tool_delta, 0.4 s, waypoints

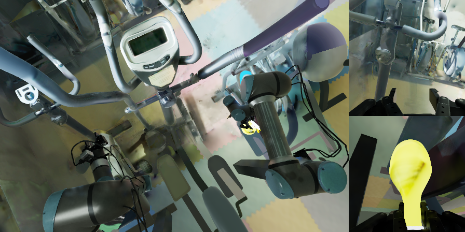R 555 1606 228, 67 57 -46, 58 -2 81, 30. L -416 1142 100, -44 54 72, 76 -19 61, 61. Camera 2074, 0 98 18, 100 0 0

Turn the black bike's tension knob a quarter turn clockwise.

R545529561491500496470 L572411617523499503507
